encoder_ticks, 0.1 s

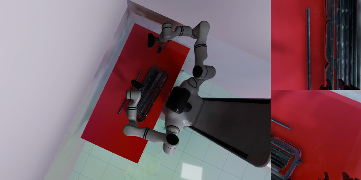R joints 35 56 -101 -93 -94 -104 184, 294 -353 179, 0 0 -100, 41 -91 0, 38. L joints -73 -98 120 77 108 101 -154, 305 69 112, -6 1 -100, -100 6 6, 24. Camera 302 68 1326, 2 -4 -100, -91 -42 0
2447,2680,901,991,980,870,4145,38,1221,937,3417,2926,3271,3200,292,24

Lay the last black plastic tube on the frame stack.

2447,2680,901,991,980,870,4145,39,1176,929,3417,2784,3293,3154,385,26
